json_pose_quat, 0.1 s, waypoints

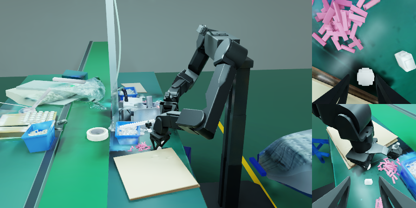R 281 12 145, 34 81 -47, 92 -39 -1, 48. L 334 108 21, 14 -16 -98, -75 -66 0, 43. Camera 527 1781 877, -10 -93 -34, -99 11 0
{"right": {"position": [0.281, 0.012, 0.145], "rotation": [0.285, -0.718, -0.471, -0.426], "gripper": 0.048}, "left": {"position": [0.334, 0.108, 0.021], "rotation": [0.044, 0.906, -0.410, 0.099], "gripper": 0.043}}

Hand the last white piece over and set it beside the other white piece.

{"right": {"rotation": [0.286, -0.717, -0.471, -0.427], "gripper": 0.049}, "left": {"position": [0.334, 0.104, 0.018], "rotation": [0.045, 0.903, -0.416, 0.096]}}
